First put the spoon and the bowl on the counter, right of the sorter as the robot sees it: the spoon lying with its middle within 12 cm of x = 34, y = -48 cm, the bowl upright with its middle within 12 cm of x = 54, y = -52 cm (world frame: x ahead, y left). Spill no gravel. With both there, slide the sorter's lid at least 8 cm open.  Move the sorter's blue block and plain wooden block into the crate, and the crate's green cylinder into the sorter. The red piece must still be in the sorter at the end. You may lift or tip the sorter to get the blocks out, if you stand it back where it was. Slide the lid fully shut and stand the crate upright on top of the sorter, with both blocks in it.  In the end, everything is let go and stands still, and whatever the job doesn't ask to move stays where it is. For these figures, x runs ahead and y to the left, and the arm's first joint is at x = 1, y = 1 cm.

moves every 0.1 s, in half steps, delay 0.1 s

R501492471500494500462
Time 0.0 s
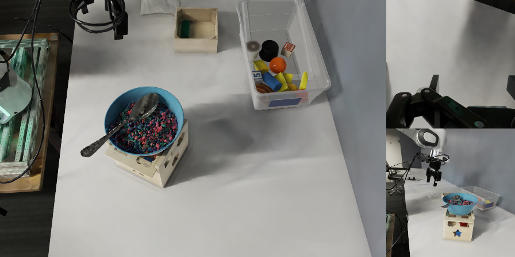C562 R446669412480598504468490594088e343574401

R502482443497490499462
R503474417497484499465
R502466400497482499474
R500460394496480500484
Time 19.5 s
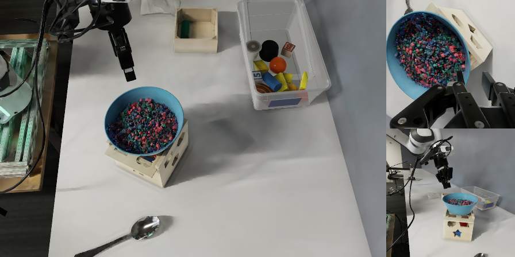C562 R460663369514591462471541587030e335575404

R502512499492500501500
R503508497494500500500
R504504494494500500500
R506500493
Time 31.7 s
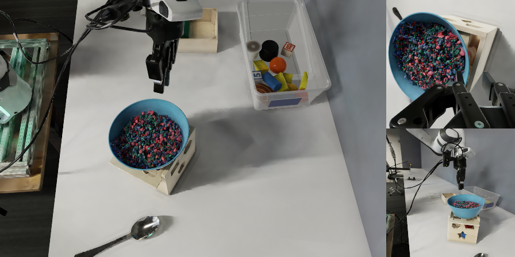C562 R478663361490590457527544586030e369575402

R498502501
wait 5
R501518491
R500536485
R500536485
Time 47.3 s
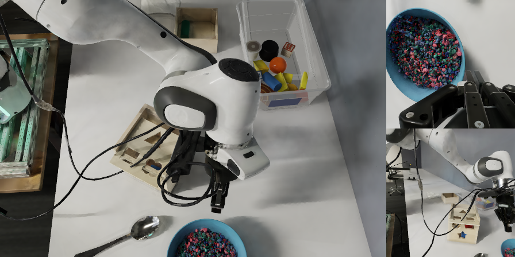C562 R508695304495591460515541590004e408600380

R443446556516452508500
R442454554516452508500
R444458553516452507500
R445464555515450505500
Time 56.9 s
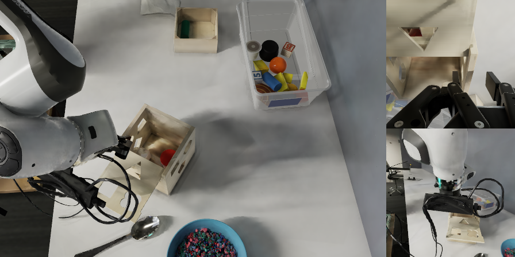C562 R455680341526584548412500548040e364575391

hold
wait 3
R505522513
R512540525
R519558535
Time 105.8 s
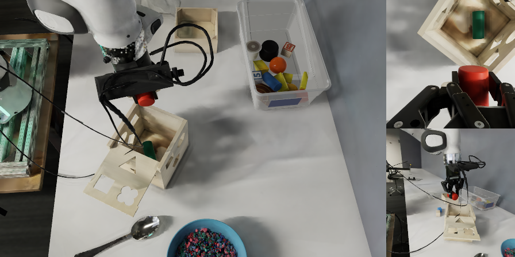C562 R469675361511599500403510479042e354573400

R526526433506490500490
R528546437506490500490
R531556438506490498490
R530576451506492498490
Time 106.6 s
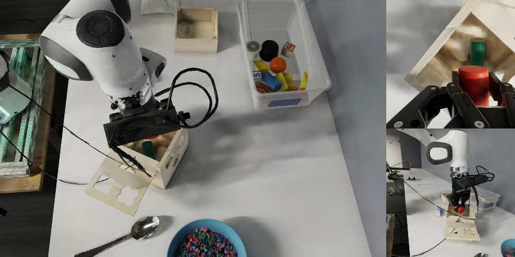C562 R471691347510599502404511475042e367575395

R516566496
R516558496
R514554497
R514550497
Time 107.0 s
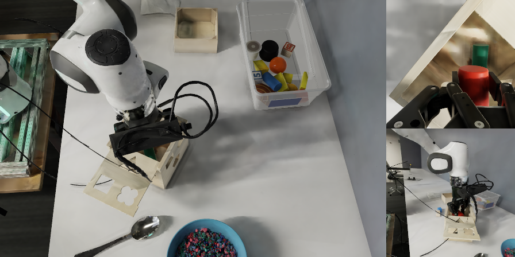C562 R471698346510599502404511475042e372576394

R514546497
R514536497
R514532498
R514528498
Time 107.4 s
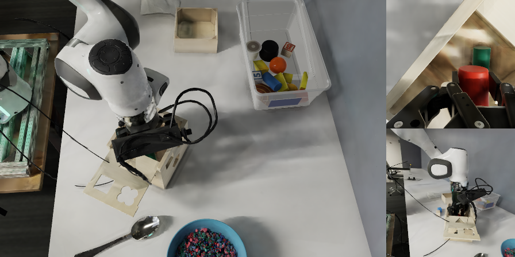C562 R471703346510599502404511475042e375577393

R514530498
R513530499
R513532501
R512530502
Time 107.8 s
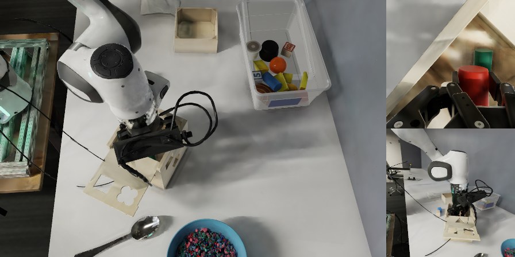C562 R472705346511599502404511474042e377577393

R510526503
R510520503
R510516503
R510514503
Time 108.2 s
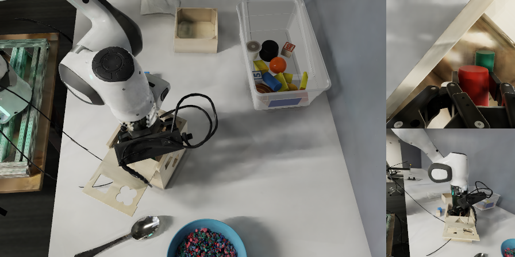C562 R472707346510599502404511474042e378578392

R510514503
R509512501
R508510499
R506504498
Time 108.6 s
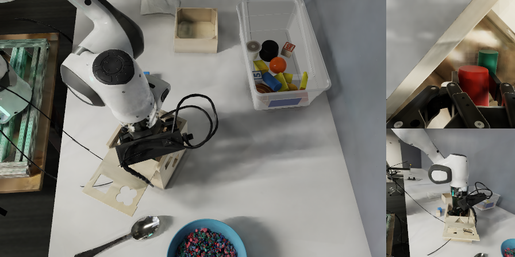C562 R472708346511599504404512473042e379578392

R505500496500500500514
R504496494500502500506
R504494494500502500507
R502496495
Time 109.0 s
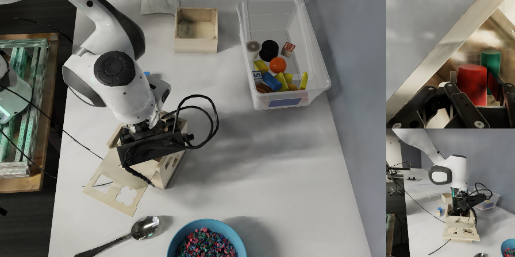C562 R473709346512599504404512473047e380578392

hold
hold
hold
hold
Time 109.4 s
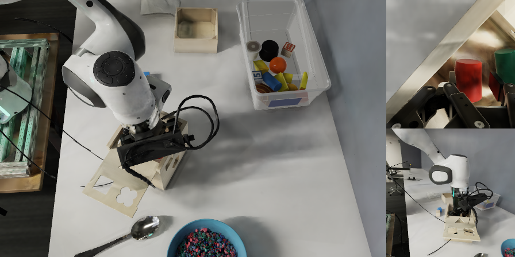C562 R473709346512599503404513473048e380578392

hold
hold
hold
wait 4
R498484501
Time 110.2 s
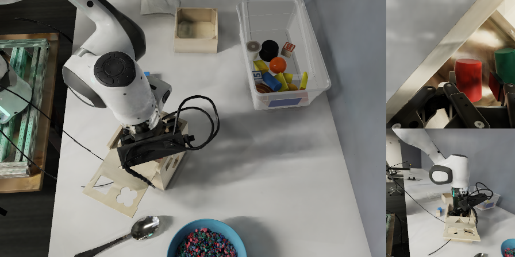C562 R473709346512599504404512474048e380579392

R498466501
R498438501
R498414501
R493378499
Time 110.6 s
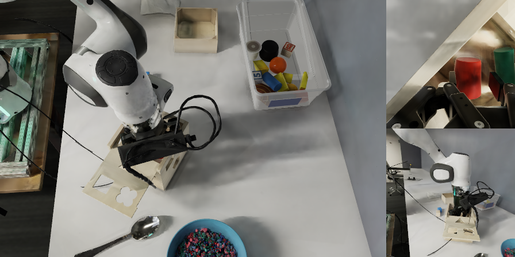C562 R474704346511599505404511474048e377578392

R487354495496498500500
R466358464489498505460
R447374433484500509460
R435414416481500512460
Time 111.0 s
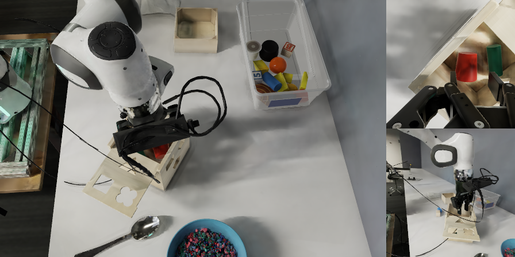C562 R474687343510600502404510473041e371576394

R435448410479500513464
R439472415480500515473
R458488444487500510482
R462492444487500510492
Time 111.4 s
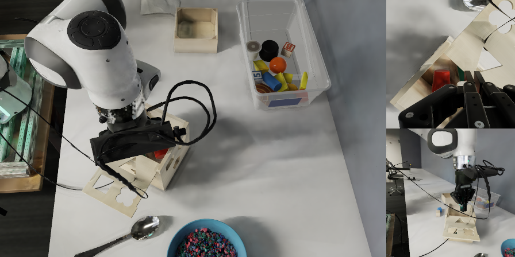C562 R465679329503600493404501474004e366575394

R459494437485500511500
R454496424484500513500
R464498439487500510500
R465504436487500510500
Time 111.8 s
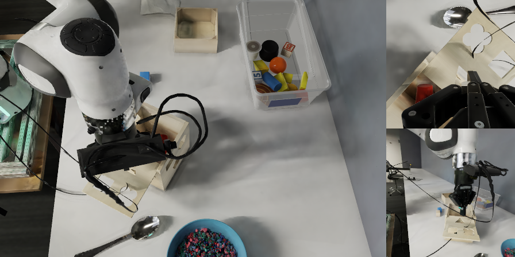C562 R459678320498599486403495474000e366575393

R466508432486498512500
R461512421482498514500
R470510439485498511500
R473518440487500510500
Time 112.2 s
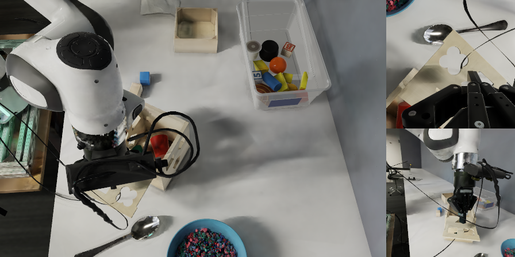C562 R452679308491597479404486475000e367575391

R479520444486498508500
R481522443486498508500
R484522446487498505500
R490520454488498503500
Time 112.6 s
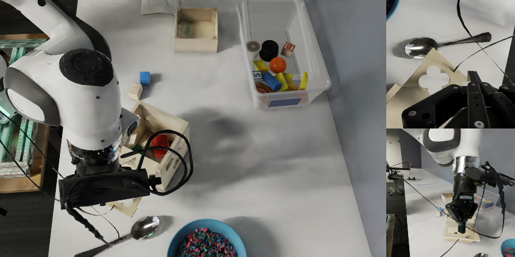C562 R448681302486596475405480477000e369576390

R498522468491496499500
R502522480493496499500
R505522487493496499500
R506522489493496499500
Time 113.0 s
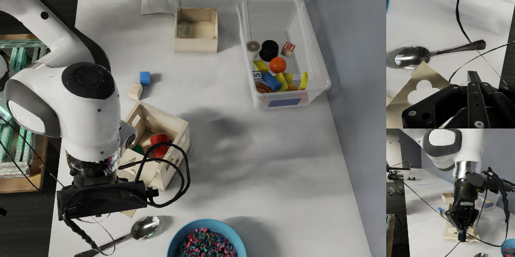C562 R446684297484595472405477478000e372577388

R505524491495496498500
R503524492495496498500
R503522492495496498500
R502516495494496496500
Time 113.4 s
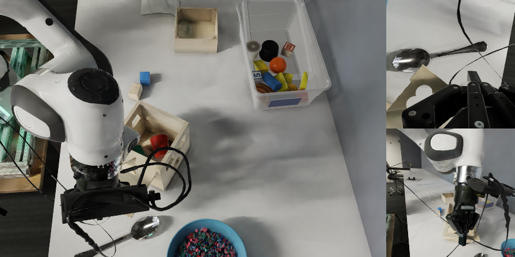C562 R446687297483594471405476478000e374577387

R503512497496496495500
R504508498496496495500
R502506499496496495500
R503504501496496495500
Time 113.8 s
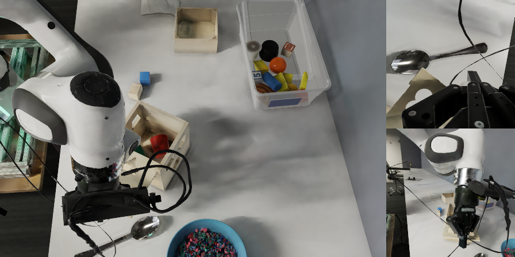C562 R446688296483594471405476478000e374578387

R503504501496496495500
R502504504
R500502504
R499498507
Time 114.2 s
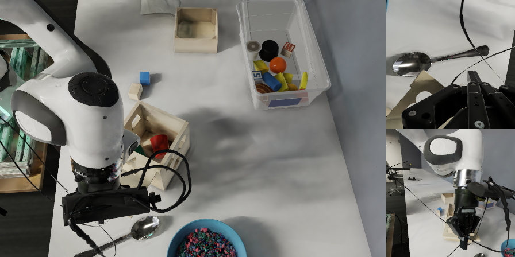C562 R447689295485594469405477477000e374578387

R499496507
R500494506
R500494504
R499494503
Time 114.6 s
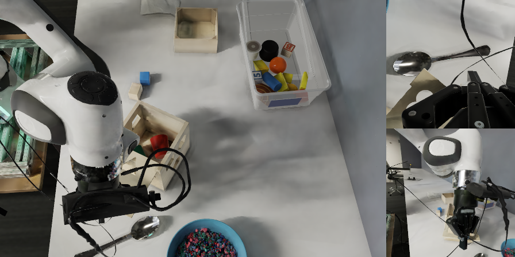C562 R447689296485594469405478477000e374577387

hold
hold
hold
hold
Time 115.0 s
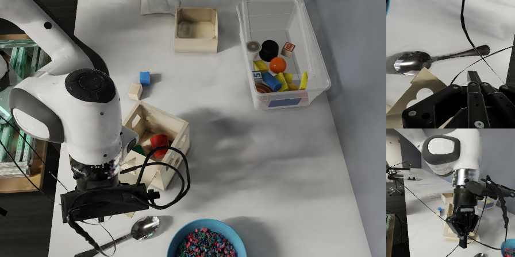C562 R447688296486594469405478477000e373577388

hold
R509502522
R520502544
R532500567
R536498582
R537496591
R535496591
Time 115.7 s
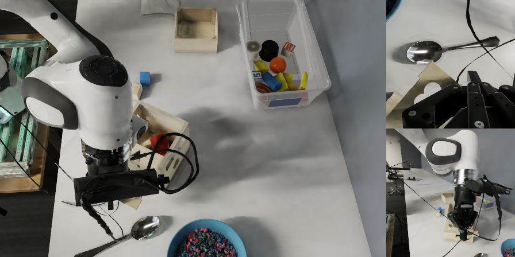C562 R452689304486594468405478477000e373577389

R521496567
R517496558
R512496551
R513496549
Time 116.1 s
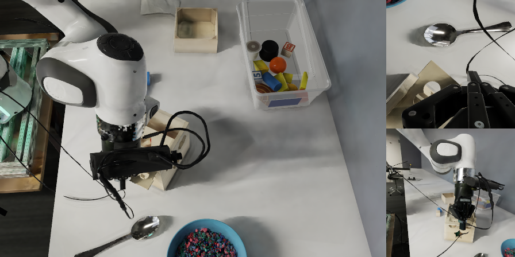C562 R457689315487594468405479476000e372576392

R510498541
R509498537
R507498532
R506498530
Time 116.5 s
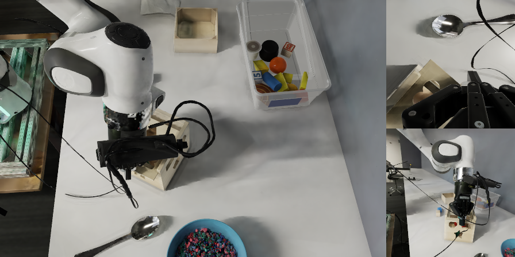C562 R459689320487594468405479476000e372576393

R504498524
R502498525
R502498525
R502498525
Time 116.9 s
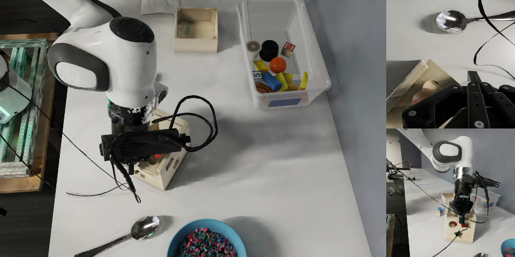C562 R460689322487594468405479476000e372576393

R504498526
R502498521
R500498515
R498498512
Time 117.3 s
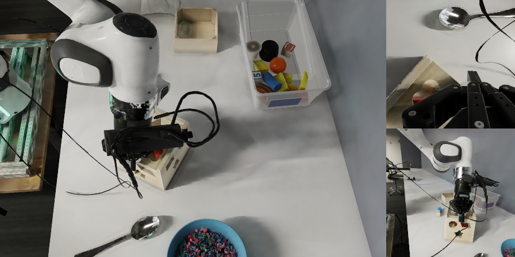C562 R461688325487594468405479476000e372576393

R498498512
R497498510
R500500506
hold
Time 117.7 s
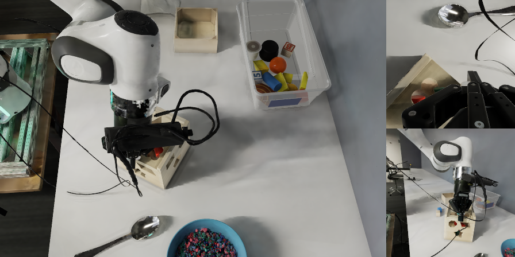C562 R461688326486594468405478477000e372576394

hold
hold
hold
hold
hold
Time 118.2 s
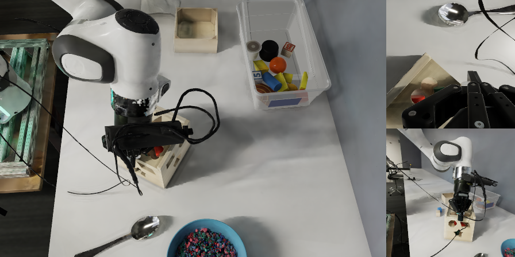C562 R461688326485594468405477477000e372576394

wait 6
R500474496
R499446492
R499438520504500498540
R500438552507502497540
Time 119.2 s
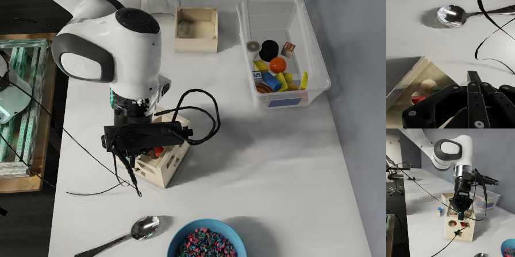C562 R461686326485594469405478478001e371576394

R497446577509502496540
R495462593509502496536
R494478602508504494527
R489490606508506494518
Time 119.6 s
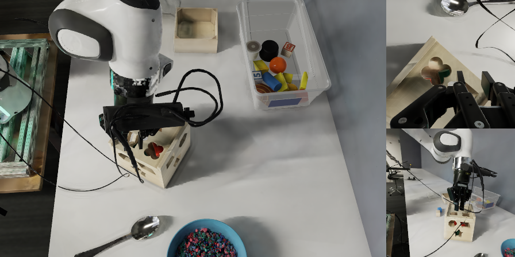C562 R462679335486595473404480479033e367575396

R486498581507504495509
R483500580506506493500
R483502585508506493500
R484504597508508493500
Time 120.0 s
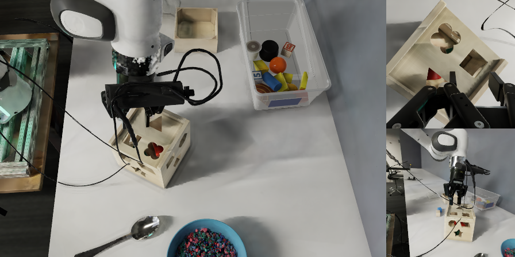C562 R463679347487597477404483480047e364574398

R483502580506506493500
R484502582506506493500
R483504585508506493500
R485508595510506492500
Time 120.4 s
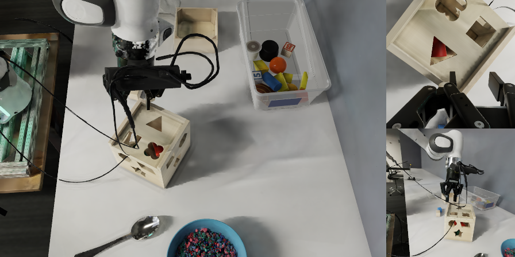C562 R463680360489598482403486483047e360573400

R485506575506506493500
R488512576507506491500
R490518580507506491500
R492524590508508488500
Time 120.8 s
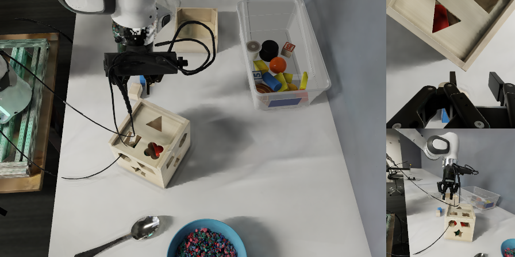C562 R462682373490599487402488485047e358573401

R493520572506506489500
R494528570506506489500
R495534571508506488500
R496544580510508487500
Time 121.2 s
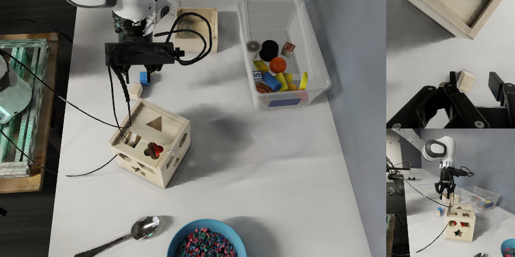C562 R461685383491599490401490487047e357573402

R495534562506506489500
R495540562506506489500
R498542557506506489500
R498544557506506489500
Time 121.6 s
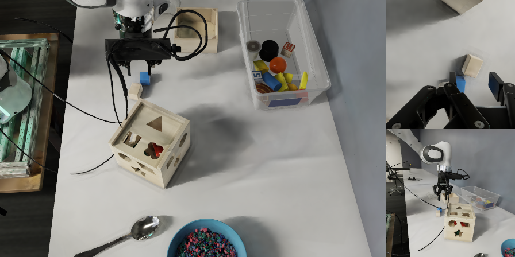C562 R461692393494600495401494490047e357573403

R500542552505506491500
R500536543505504491500
R504530535503504492500
R503526529503502492500
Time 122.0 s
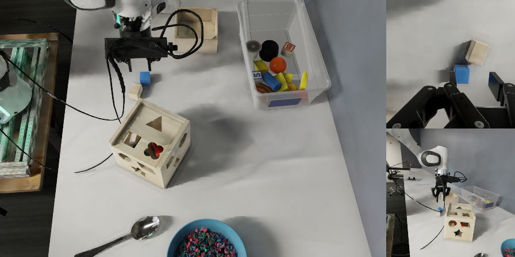C562 R460697399496600498400496492047e358573403

R504524524501502493500
R504522524502502495500
R503520523502502495500
R505518522502502495500
